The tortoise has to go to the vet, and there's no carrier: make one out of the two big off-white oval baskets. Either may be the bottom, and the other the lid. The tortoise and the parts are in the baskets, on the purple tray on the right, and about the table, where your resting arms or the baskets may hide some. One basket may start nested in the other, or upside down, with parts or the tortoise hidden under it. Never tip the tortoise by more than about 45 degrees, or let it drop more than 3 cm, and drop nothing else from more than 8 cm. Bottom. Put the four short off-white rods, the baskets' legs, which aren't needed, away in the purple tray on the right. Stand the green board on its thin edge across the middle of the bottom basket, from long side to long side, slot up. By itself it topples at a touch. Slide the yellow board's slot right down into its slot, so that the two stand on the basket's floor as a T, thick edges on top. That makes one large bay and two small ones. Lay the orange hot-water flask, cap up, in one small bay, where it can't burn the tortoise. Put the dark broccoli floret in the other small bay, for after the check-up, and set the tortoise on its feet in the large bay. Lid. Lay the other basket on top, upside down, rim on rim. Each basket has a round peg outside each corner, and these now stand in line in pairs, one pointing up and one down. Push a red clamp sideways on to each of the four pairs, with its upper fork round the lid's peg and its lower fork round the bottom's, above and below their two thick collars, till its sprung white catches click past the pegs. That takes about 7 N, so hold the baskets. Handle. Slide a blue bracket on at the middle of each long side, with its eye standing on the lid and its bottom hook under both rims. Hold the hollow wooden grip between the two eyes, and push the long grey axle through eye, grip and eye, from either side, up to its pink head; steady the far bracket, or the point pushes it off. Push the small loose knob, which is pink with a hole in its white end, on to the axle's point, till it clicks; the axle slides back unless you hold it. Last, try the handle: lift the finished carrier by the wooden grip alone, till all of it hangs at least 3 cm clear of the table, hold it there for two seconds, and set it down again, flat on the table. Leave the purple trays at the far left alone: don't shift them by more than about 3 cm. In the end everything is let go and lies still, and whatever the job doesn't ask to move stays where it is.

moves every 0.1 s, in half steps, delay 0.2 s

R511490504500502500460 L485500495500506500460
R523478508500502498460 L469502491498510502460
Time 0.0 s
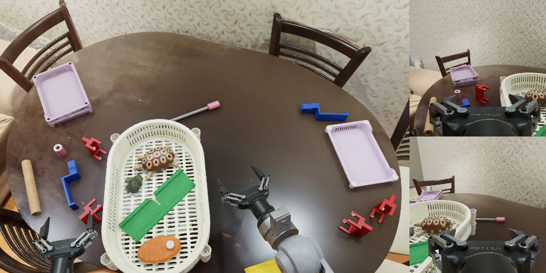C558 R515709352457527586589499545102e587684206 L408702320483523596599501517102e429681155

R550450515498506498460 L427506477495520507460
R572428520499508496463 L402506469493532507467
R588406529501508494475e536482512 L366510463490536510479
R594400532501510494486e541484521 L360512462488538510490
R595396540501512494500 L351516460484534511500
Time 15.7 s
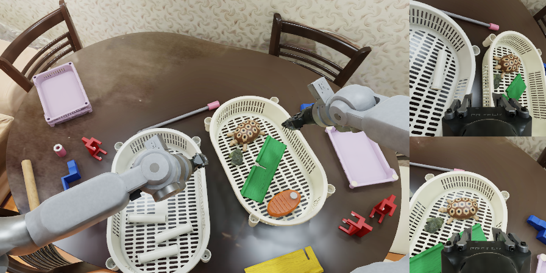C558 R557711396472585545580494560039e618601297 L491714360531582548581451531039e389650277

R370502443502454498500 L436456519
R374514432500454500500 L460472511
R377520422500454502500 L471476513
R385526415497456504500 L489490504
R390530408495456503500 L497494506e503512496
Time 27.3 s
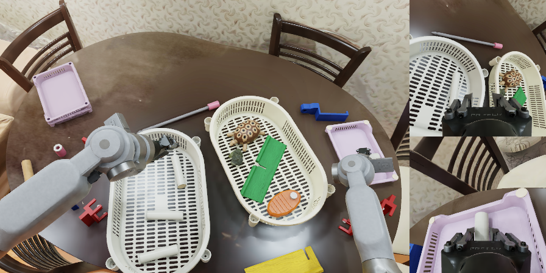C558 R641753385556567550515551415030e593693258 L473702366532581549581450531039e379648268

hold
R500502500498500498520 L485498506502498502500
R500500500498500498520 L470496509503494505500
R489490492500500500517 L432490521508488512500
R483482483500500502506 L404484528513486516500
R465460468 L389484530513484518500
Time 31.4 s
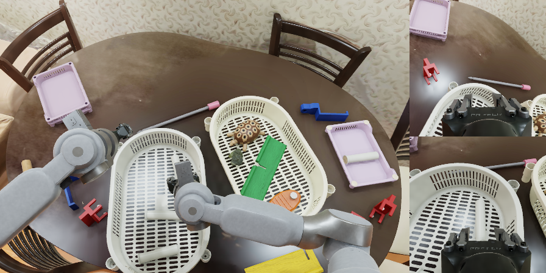C558 R475739361483577561596501526048e576687295 L437697376504576565584462539039e372646259

hold
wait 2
R496514510
R494528521
R494546535
R492556545
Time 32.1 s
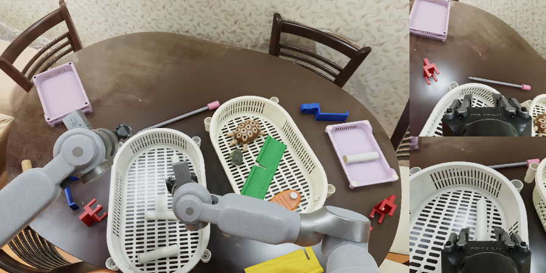C558 R473742363482577561596501527048e574687297 L437697376504576565584462539039e372646259

R495550540
R497538530
R497526520e487492516
R498520514e491492517
R501510508
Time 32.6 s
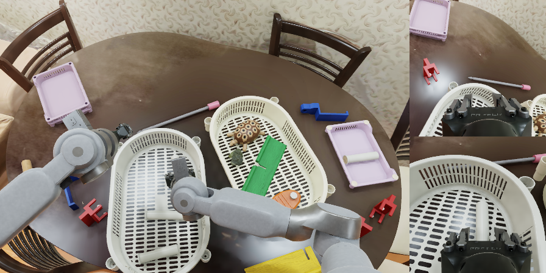C558 R471752372482577561596501527048e571687299 L437697376504576565584462539039e372646259

R504506503
R500502500
hold
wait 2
R500500500500502500460
R500500500500502500460
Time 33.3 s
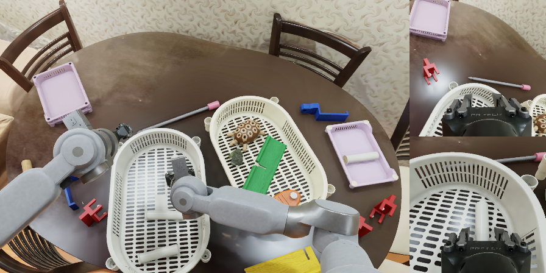C558 R471754373483577561596500527048e570686301 L437697376504576565584462539039e372646259

R500500500500500500462
R502500500500500498475
R502500500500500498475
R500500500500500500475
hold
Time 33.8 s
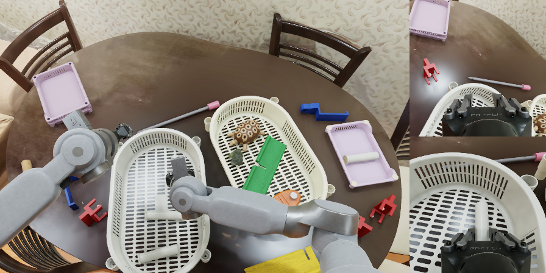C558 R471754373483577561597500526026e570686301 L437697376504576565584462539039e372646259

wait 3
R500484500
R500470500
R504438503
R510416504
R527402511503508505490
R546402514503514509490
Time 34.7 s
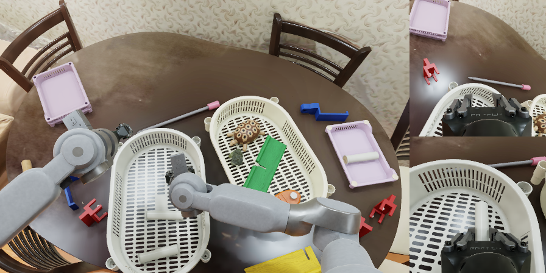C558 R472744372484578561597500526026e572684302 L437697376504576565584462539039e372646259

R564396517502520511490e549470508
R574386519504522511490e551464511
R579382522506522511490
R585386523504524511490
R595398524504526511490
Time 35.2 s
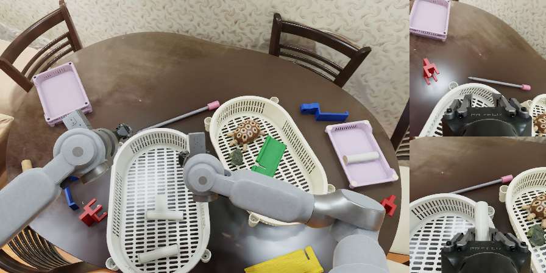C558 R487721376488576564599506511026e581678303 L437697376504576565584462539039e372646259

R603406528506528513490
R615422526506532513490
R621428529506534511490e587410499
R627438530507536509490e580420485
R629446530506536511490
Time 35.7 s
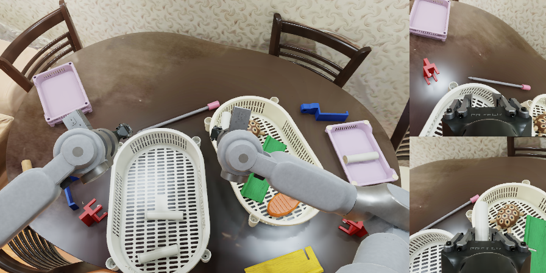C558 R516697382498573568596519481026e599666301 L437697376504576565584462539039e372646259

R631460526506536511490
R635470527506538511490
R636488525506538511490
R639496530507540509490
R642512526505540507490e543448461
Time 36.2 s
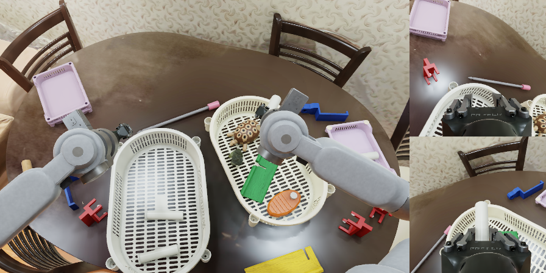C558 R548688390513570570582532453026e615651293 L437697376504576565584462539039e372646259

R639518528505538509490e537450464
R640532524503538507490
R638540524505538505490
R632554523505538505490
R630562522503538505490
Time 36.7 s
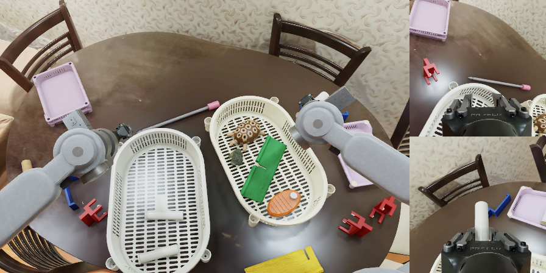C558 R582693397531568567559541430026e623643285 L437697376504576565584462539039e372646259

R620574521503534505490
R614582520503532505490
R603600514501530504490
R595606514503528505490
R583610510501526504490e467576502
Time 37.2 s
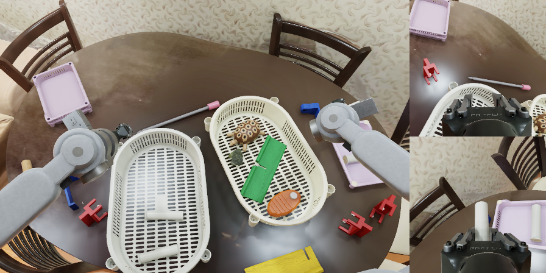C558 R611711403547566558534547419026e622647283 L437697376504576565584462539039e372646259

R580608508500524502490e459582503
R562592505501518504490
R552572503500516502490
R536544502500512502490
R520528503502506502490
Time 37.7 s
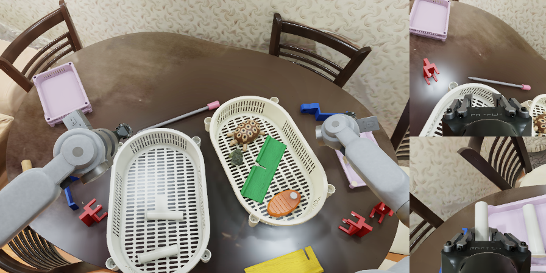C558 R627733406554566551519550415026e615661284 L437697376504576565584462539039e372646259

R510512502e489520496
R504506499e490516496
R499506496
R501504496
hold
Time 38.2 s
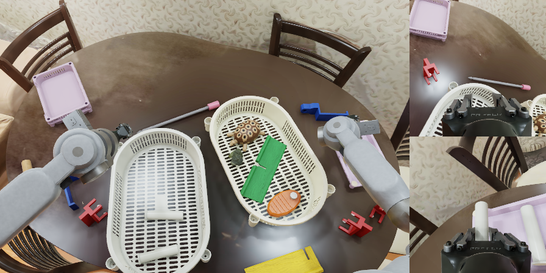C558 R631738407556566550516551415026e611666285 L437697376504576565584462539039e372646259

hold
R498516500
R498530500
R498550500
R500560498
R501554496e469536501
R500538498e472532499
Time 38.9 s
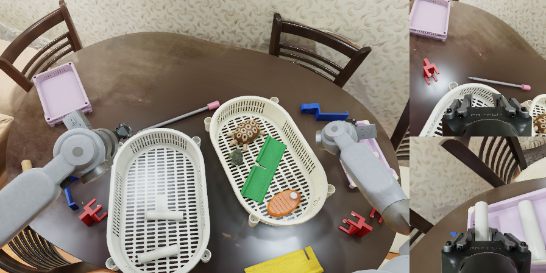C558 R631746407556566550515551415026e609669285 L437697376504576565584462539039e372646259

R500530498
R500524498
R502512500
hold
hold
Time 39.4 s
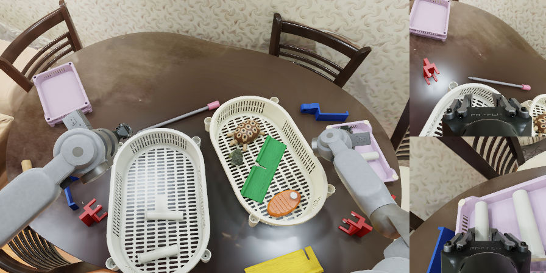C558 R631753406556567549515550415026e604674285 L437697376504576565584462539039e372646259

hold
hold
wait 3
R500500500498500500520
R500500500498500500520
R500500498500500500517
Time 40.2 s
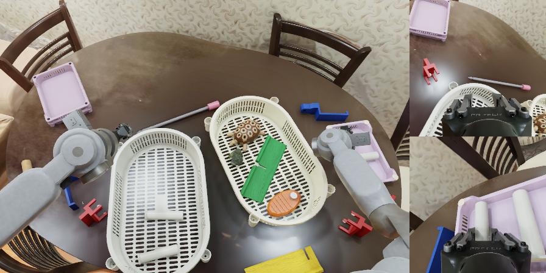C558 R631753407556567549515550415027e604674285 L437697376504576565584462539039e372646259

R500502498500500500506
R501502496
R501502496
R501502496
R494490487
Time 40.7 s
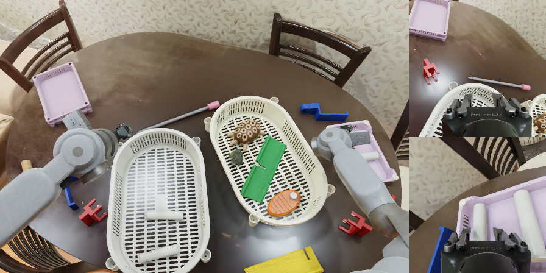C558 R631753407556566550516550415045e605674285 L437697376504576565584462539039e372646259

R489478480
R482452473
R476436463
R461432477503494496500e526490466
R449438491505488495500e513500472
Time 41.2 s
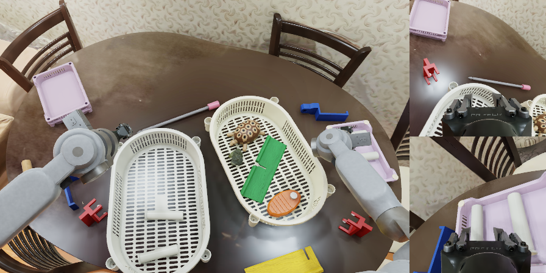C558 R628747402556567548515549414045e608672282 L437697376504576565584462539039e372646259

R430456516507478495500
R422460539510472491500
R407458557510464488500
R391452569513458484500e481520507
R380454563515456484500e479524505
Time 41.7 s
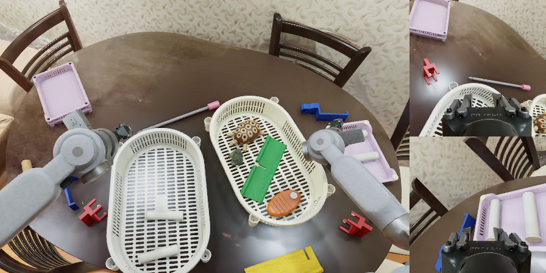C558 R611733407550559564536553423045e611671278 L437697376504576565584462539039e372646259

R375458554512458488500
R375456546512458488500
R371454541512458488500
R367460528513458486500
R366458524512458488500e485512508
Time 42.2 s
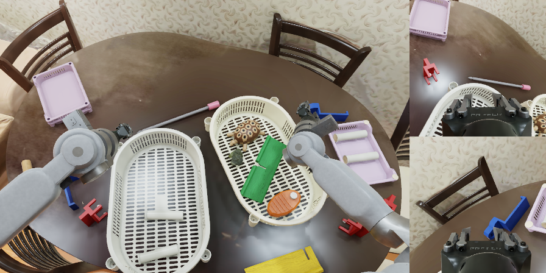C558 R580721421527544586569553451045e608673281 L437697376504576565584462539039e372646259

R362466513510458488500e485514506
R365464507512458488500
R363468495510458488500
R365472485510458488500
R362472476510458488500
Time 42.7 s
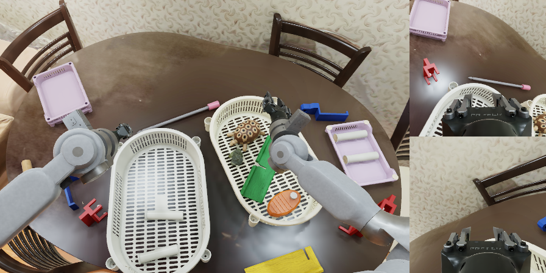C558 R546712424497533594588546487045e605674284 L437697376504576565584462539039e372646259

R365478469508458487500e487510506
R367480459508458487500e487510504
R372482452508458489500
R372490440508456487500
R379490435508458487500
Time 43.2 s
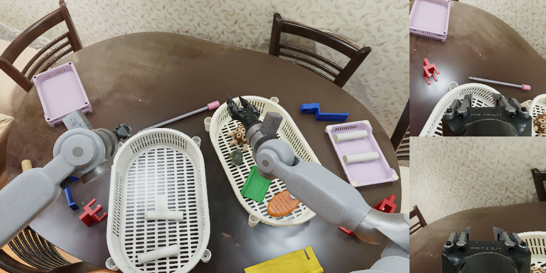C558 R511707415464528589590535526045e603675286 L437697376504576565584462539039e372646259

R385500426507458485500
R388500420509456485500
R398506410507456485500e495500505
R407512403505456483500e495500505
R413518394505456485500
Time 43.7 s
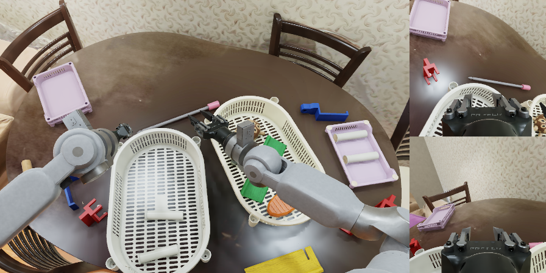C558 R482707396435529570576520562045e602673290 L437697376504576565584462539039e372646259

R420522389505456483500
R435528383505456481500
R443528381505456481500
R458538375504456478500
R469540373502454478500e501492508
